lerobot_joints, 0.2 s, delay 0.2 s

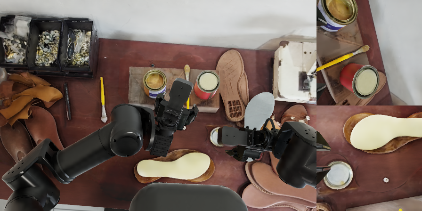R joints -30 -65 70 -127 -13 48 39, 295 -184 78, 1 34 -94, 100 -4 0, 25. L joints -21 26 -52 -116 82 47 69, 407 -8 157, 62 -20 -76, -31 -95 -1, 87. Camera 153 36 1114, 24 2 -97, 7 -100 0
{"right_j1.pos": -30.4, "right_j2.pos": -64.7, "right_j3.pos": 70.1, "right_j4.pos": -127.0, "right_j5.pos": -12.6, "right_j6.pos": 47.8, "right_j7.pos": 39.3, "right_grip.pos": 24, "left_j1.pos": -21.1, "left_j2.pos": 26.3, "left_j3.pos": -51.9, "left_j4.pos": -116.0, "left_j5.pos": 81.7, "left_j6.pos": 46.8, "left_j7.pos": 68.7, "left_grip.pos": 81}

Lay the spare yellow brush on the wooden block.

{"right_j1.pos": -30.4, "right_j2.pos": -64.7, "right_j3.pos": 70.1, "right_j4.pos": -127.0, "right_j5.pos": -12.6, "right_j6.pos": 47.8, "right_j7.pos": 39.3, "right_grip.pos": 24, "left_j1.pos": -2.6, "left_j2.pos": 40.4, "left_j3.pos": -43.6, "left_j4.pos": -129.3, "left_j5.pos": 75.8, "left_j6.pos": 36.1, "left_j7.pos": 68.7, "left_grip.pos": 82}
